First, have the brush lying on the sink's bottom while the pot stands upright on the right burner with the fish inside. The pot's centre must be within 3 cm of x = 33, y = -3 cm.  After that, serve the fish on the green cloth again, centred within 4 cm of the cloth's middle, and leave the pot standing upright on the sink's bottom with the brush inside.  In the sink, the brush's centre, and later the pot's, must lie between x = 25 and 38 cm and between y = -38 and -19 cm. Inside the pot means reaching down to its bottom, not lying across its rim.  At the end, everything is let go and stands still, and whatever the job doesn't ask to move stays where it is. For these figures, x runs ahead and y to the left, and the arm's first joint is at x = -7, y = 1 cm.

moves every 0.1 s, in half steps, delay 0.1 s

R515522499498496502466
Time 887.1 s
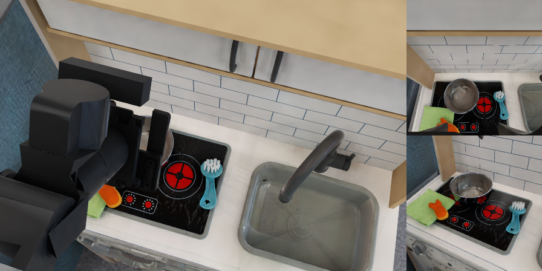C564 R473633311523568570595499469073

R531546498493492503466
R543570499491488504479
R546598495485484505500
R540620496478478506500
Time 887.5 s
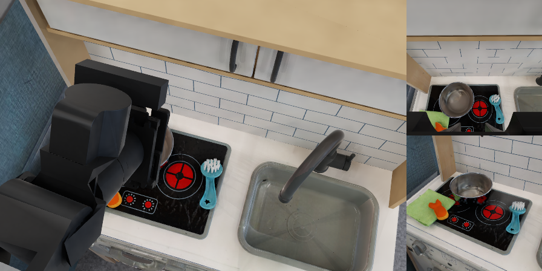C564 R479633311523566571595499469038

R537624497476476507500
R537618499480474506500
R539612498482476507500
R538612495482476507500
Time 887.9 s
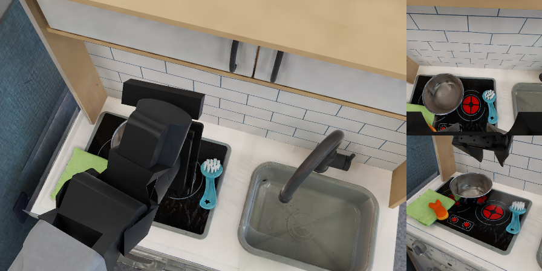C564 R487647311517572567597499476040

R536610495482476507500
R520590494487480505500
R514584491487480505500
R510578490489482506500
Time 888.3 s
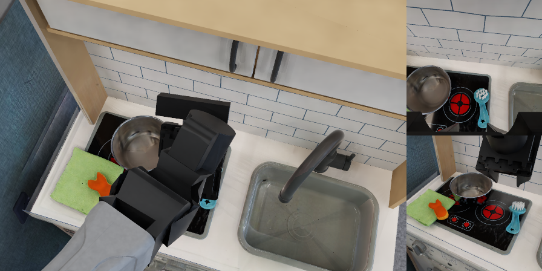C564 R495657311512576564598499482040

R514580491487484505500
R511578488486488507500
R504570489488488508500
R502560490491490506500
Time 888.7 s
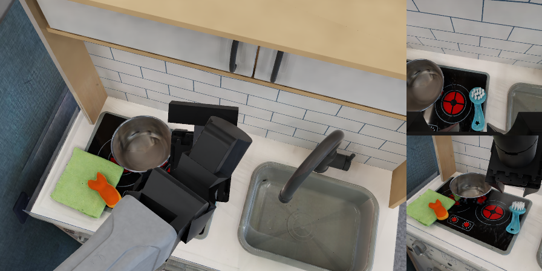C564 R498663311509578562599499487040

R502554490491490506500
R502554488491492506500
R500554488491492506500
R502552490491492506500
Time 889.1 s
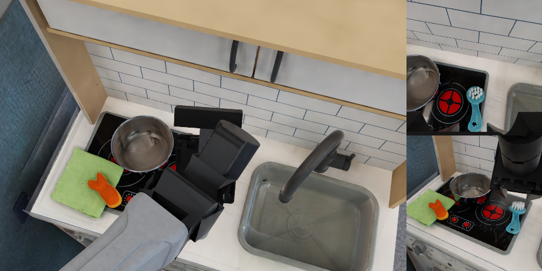C564 R500667311507578562599499489040

R500548490491492506500
R496544491491494506500
R496536491493494507500
R493532493494496507500
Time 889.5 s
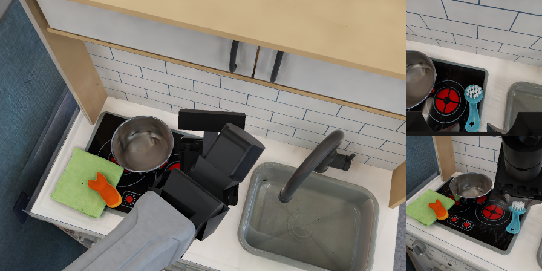C564 R501669310506579560600499491040

R493530493494496507500
R493530493494496507500
R493532493493496507500
R493528493495496505500
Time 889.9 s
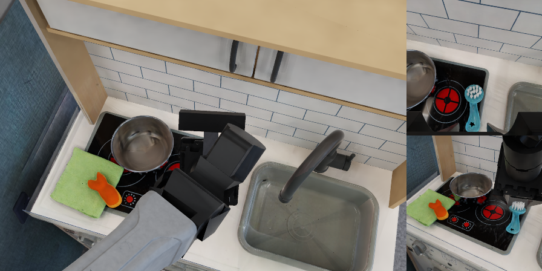C564 R501670310505580560600500492040

R495518493495498503500
R495508493
R495508493
R495508495
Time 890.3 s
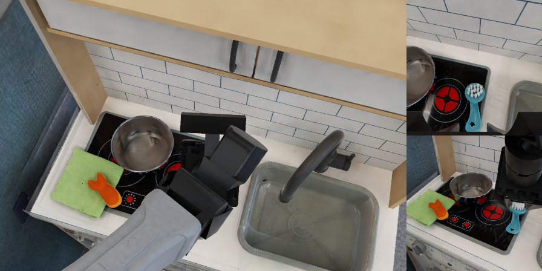C564 R501672310503581559600501493040

R495506495
R495506495
R495506495
R497506495
R498502498
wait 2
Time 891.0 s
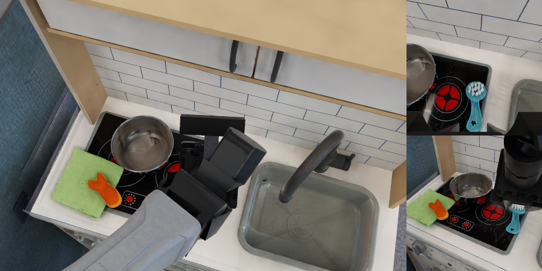C564 R500673310503581559600501493040

hold
R502518513
R503534525
R505534527
R507534528
R506526530
R508524530505500495500
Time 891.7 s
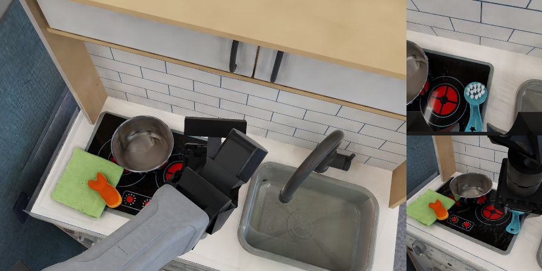C564 R501679311501582557600503494040

R507526524
R506520520
R503516515
R503514513
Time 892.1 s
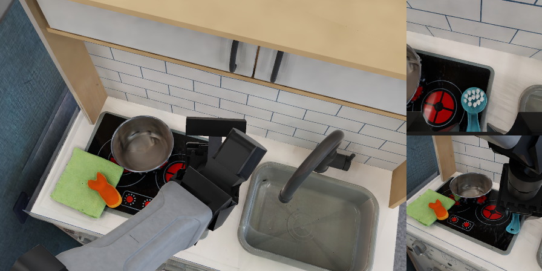C564 R501683314501582558600502494040

R502516511
R502520511
R500520508
R500514508
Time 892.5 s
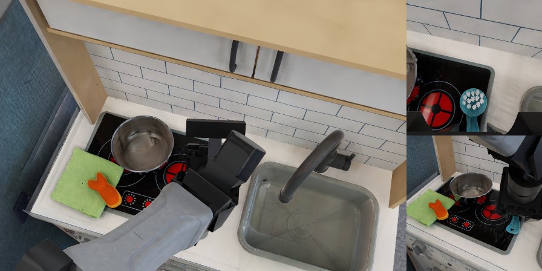C564 R502686314502581558600502495040

R500506508
R502502511
R502500511
R500502508
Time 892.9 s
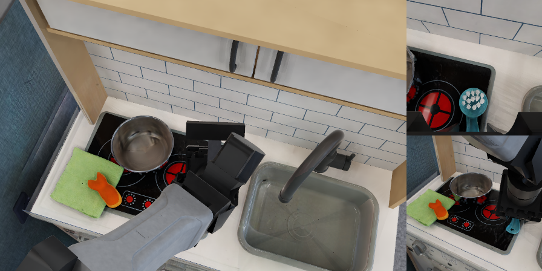C564 R502687314502581558600502495040

R500502508
R501502506
hold
hold
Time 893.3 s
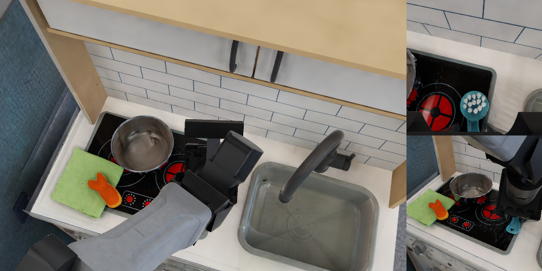C564 R501687315502581559600502495040

hold
hold
hold
R500500498500500500495
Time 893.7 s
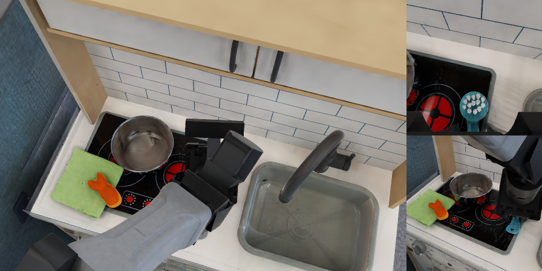C564 R501687315502581559600502494040

R500500500500500500495
R500500500500500500489
R500500500500500500489
R500500500500500500489
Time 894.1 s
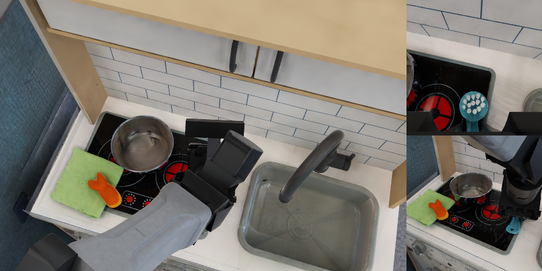C564 R501687315502581559600502494025

R500500500500500502490
R500500500500500500489
R500500500500500500491
R500500500500500500491
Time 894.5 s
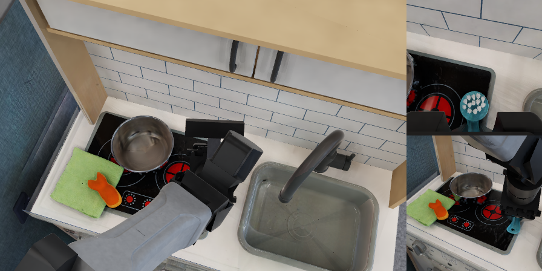C564 R501687315502581559600502494016

R500500500500500500495
R500500500500500500495
R503484495500502500495
R506466489500506500505
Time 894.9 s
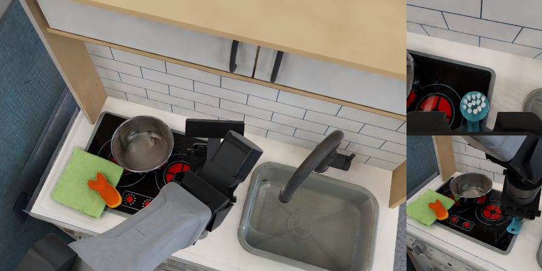C564 R501687315502581559600502494016

R521456469502508500500
R532444451502512500500
R544442433504514499500
R550446424505514497500
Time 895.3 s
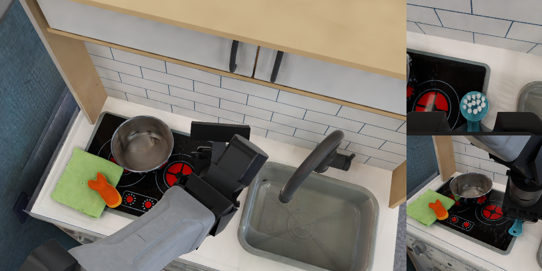C564 R504685312505581558599502489016

R544460423504508499500
R536474424504504501500
R535480428504500503500
R536480432506500501500
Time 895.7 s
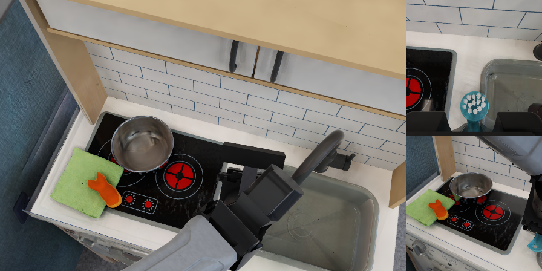C564 R515682300512581558598501478016

R543476441506498499500
R549476449506498499500
R559476463508498500500
R570474478508500500500
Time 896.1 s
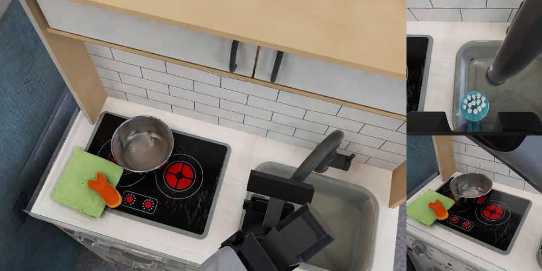C564 R523683289516581557596501472016

R580474496511500498500
R580474506513500497500
R580476518515500497500
R579476524515502497500
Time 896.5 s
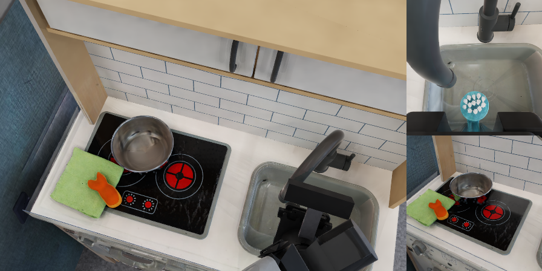C564 R535682287519579558595501468016

R579486532515504497500
R578492538515506499500
R569512541512508500500
R565526542511510498500
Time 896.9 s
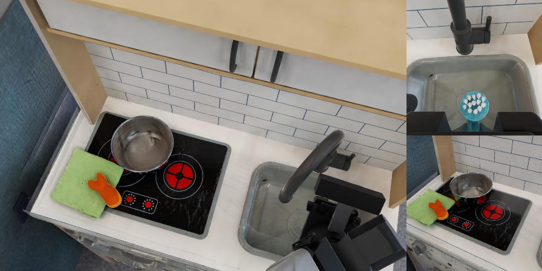C564 R548684291522577560593501464016

R549538541506508499500
R541540537502508498500
R536522532501506494500
R530512531498506491500
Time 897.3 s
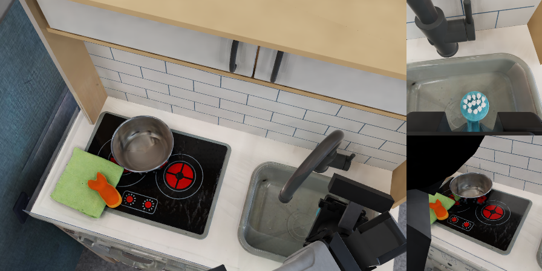C564 R553695294521578559591505460016

R529506526498504491500
R530504522498504491500
R529506518497504493500
R523504515497504495500
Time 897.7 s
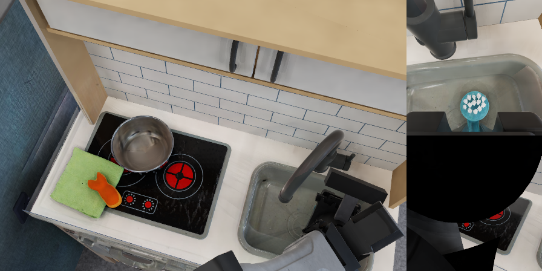C564 R553700297522580557591505459016

R523500515499502494500
R522496513499502494500
R522498513499500494500
R522498513499502496500
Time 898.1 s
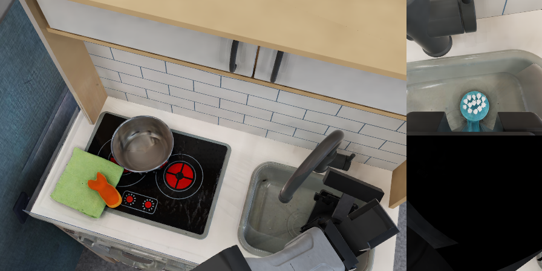C564 R553703297522581554590504458016

R522498513
R518498510
R514498509
R514498509
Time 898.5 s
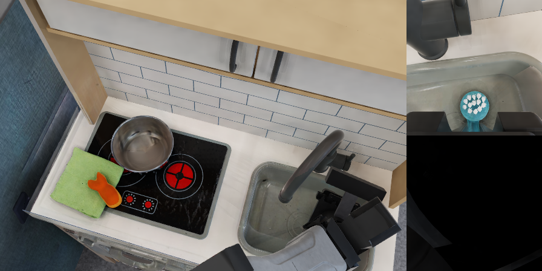C564 R554703298522581554590504457016

R514498509
R514498509
R514498509
R511498508
R507498507
R505498505
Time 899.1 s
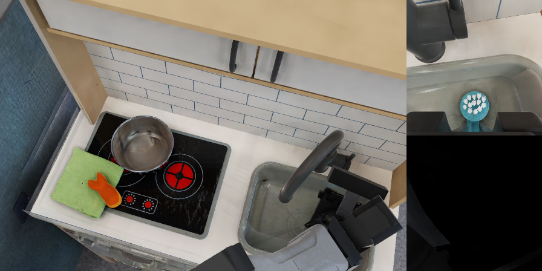C564 R555703298523581554590504456016

R507498506
R505498505
R505498505
R502498502
hold
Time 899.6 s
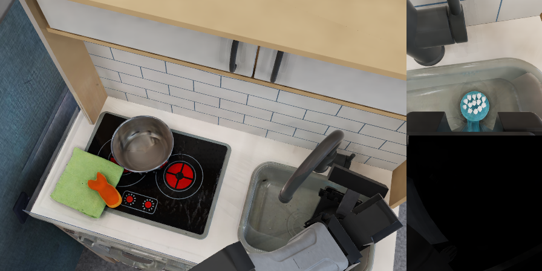C564 R556703299524581554590503456016

hold
hold
R498498498498498500524
R498498498498498500524
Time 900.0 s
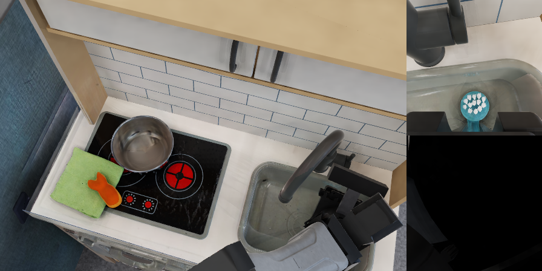C564 R556703299524581554590503456020

R498500498498498500516
R505500495
R507500495
R507500495
R507500495
R507500495
R507500495
R507500495
R507500495
R507500495
R507500495
R505500495
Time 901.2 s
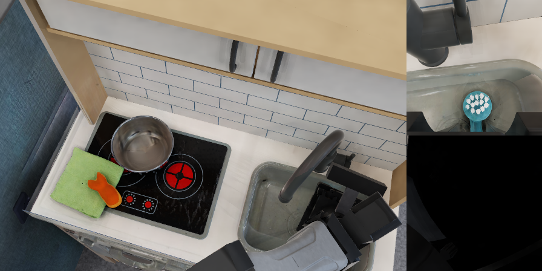C564 R555703299522581554590504457039

R505500495
R505500497
R505498497
hold
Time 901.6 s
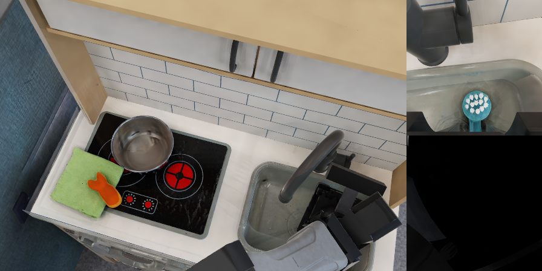C564 R555703299523581554591502458039

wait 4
R497498504
R497498504
hold
R498478502508500500500
R498456502515500497500
R493430494526498493500
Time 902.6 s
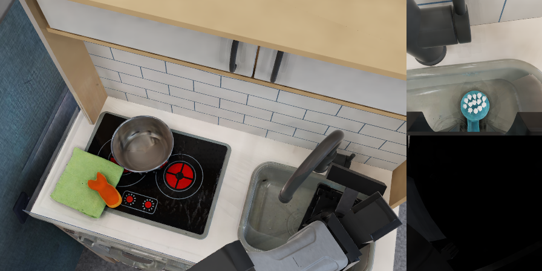C564 R556703299524581553591501458039

R482406486539494490500
R464390478549492490500
R458378483556488485500
R442390503552486486500
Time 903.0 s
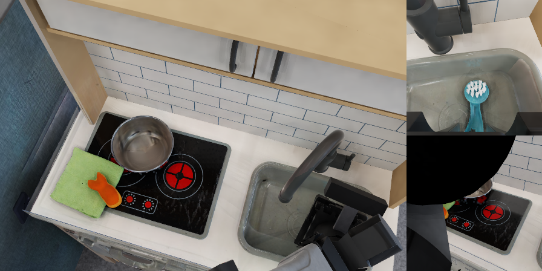C564 R553697294525574562591505458039

R425406519545486491500
R412422531533488497500
R405430538527490499500
R403434546520492502500
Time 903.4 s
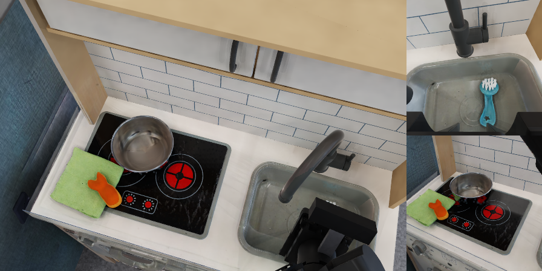C564 R544689292526562574591508461039

R401438547515492505500
R403444544511496506500
R403452537508498510500
R405458534504500511500
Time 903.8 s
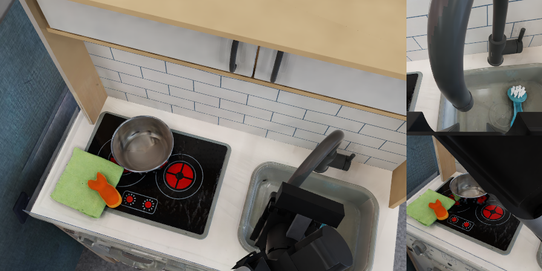C564 R530682299522559578593512465039

R408462532500502510500
R410464533498504512500
R406468530495504515500
R405474526491504516500
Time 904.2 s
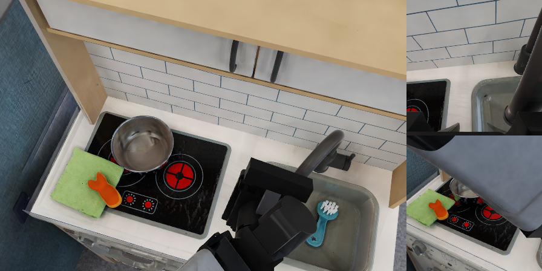C564 R518676307518558580594514468039

R402480521488502520500
R400484518485502522500
R404482519485502522500
R408478522486502520500
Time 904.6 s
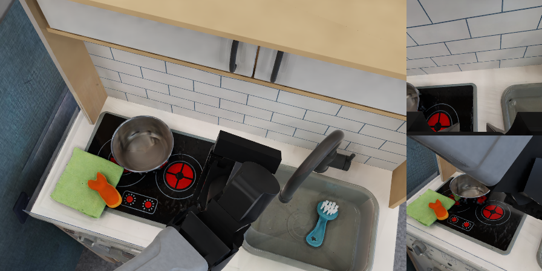C564 R507674314514561578594517470039

R417468526486502518500
R441466517491504513500
R451470512492504511500
R454478505492504511500
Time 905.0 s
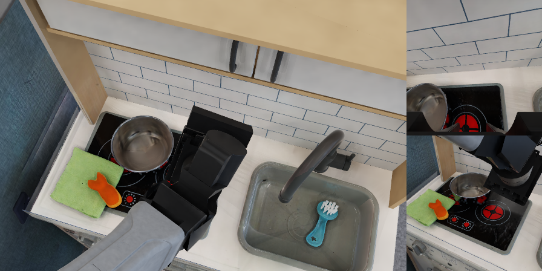C564 R494673321506567574593522472039

R452480506492504511500
R451482508494502509500
R458484504494502509500
R465488499492502509500
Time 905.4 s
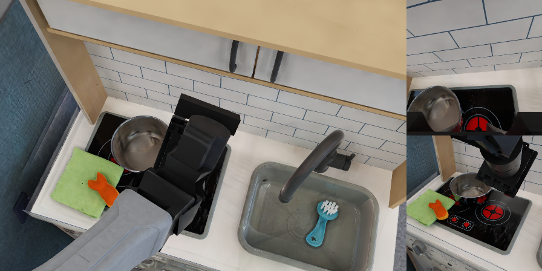C564 R489671324505568573593524472039

R470490498492502509500
R472492498494502507500
R470498496492502509500
R471502494492502509500
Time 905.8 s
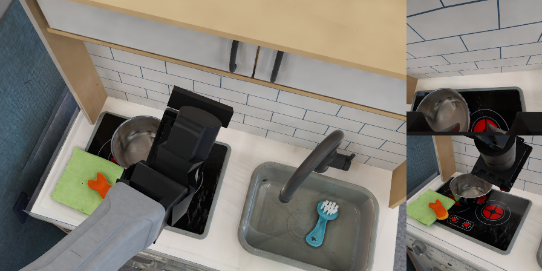C564 R486670326504569572593525472039

R475502495492502509500
R479502492493502507500
R484504491493502507500
R484504487493502507500
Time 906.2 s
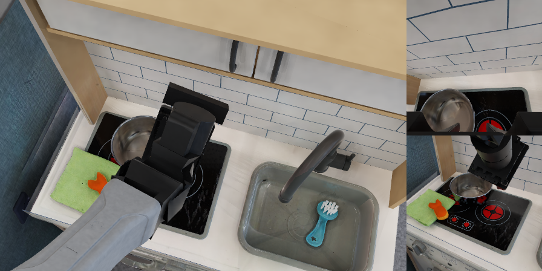C564 R485670327503569572593525472039

R484504487493502507500
R484504487493500507500
R484502487493500507500
R486502489495500505500
R489498494
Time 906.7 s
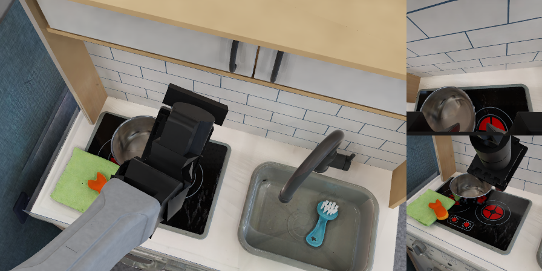C564 R484670326502571570592526471039

R495496497
R498496498
R500494500
R502494502
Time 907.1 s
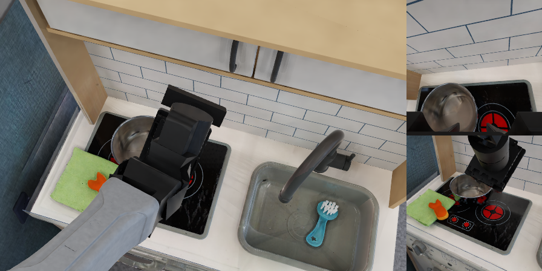C564 R482671325501572569592527470039

R502494502
R500494500
R502494500
R500494502
R502494502
R502494500
R504510511500500500500
R506526520
R508528520
R507538526498500502500
R507544526496498501500
R507542528
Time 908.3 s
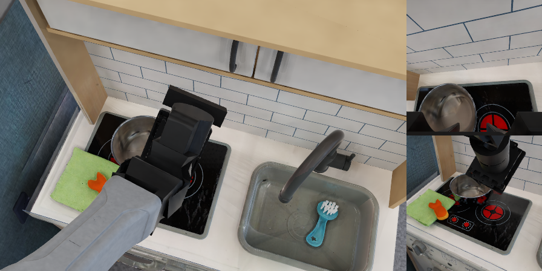C564 R483673326501573568591527470039

R507538526
R507530524
R505528524
R506530522500500498500
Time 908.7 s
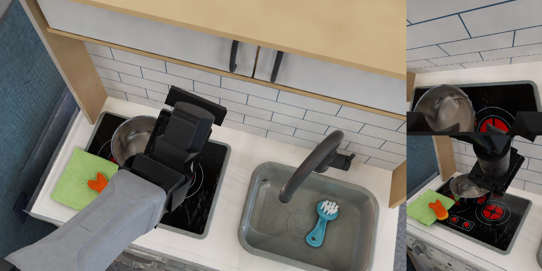C564 R482677327500574567591528470039

R504534521
R505536517
R505532515
R505526513
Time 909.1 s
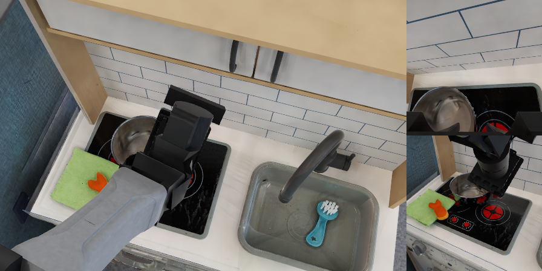C564 R482678329499574568592527471039

R506524511
R504526509
R504526509
R504526509
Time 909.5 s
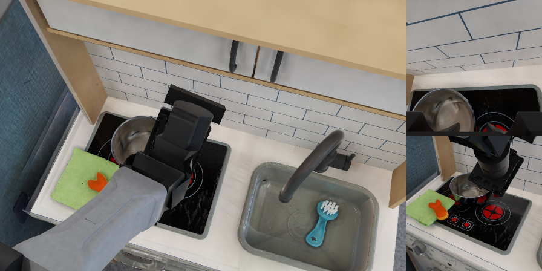C564 R482679329500573568592527471039

R503522507
R503510505
R503500505
R503496505
